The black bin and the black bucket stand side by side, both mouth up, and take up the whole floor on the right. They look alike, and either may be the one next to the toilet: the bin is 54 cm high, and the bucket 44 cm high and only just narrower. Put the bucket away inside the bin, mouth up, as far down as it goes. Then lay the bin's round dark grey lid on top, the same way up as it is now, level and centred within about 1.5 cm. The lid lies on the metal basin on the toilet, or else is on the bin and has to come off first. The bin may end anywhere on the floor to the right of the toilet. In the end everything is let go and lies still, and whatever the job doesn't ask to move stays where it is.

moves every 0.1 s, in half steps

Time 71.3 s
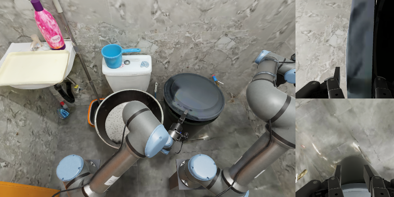C557 R702710408499600500461499408037 L578749390555482582508598516041

L477528464
L477528464496500502500
L477528466494500503500
L477526466492500505500
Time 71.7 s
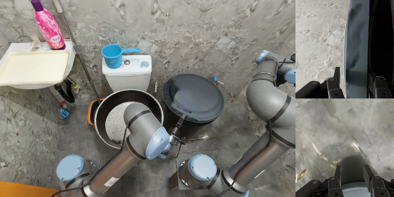C557 R702710408499600500461499408036 L574753384555485582507599514041

L475516464489500507500
L473508462487500507500
L475474462483500509500
L477446466481500508500
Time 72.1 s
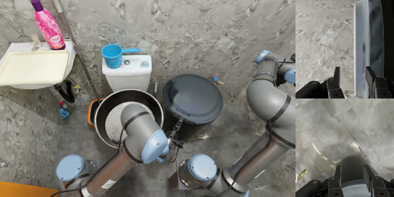C557 R702710408499600500461499408036 L570752378555494583503600505041

L484410475479500508500
L486400481481500508500
L491406487485500509500
L491424487487500507500
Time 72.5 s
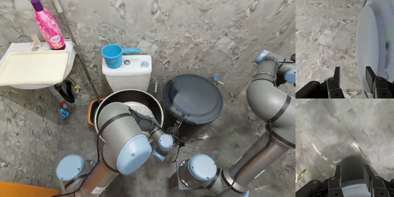C557 R702710408499600500461499408036 L568735375556506583497600494041

L495462494492500503500
L496482496
hold
hold
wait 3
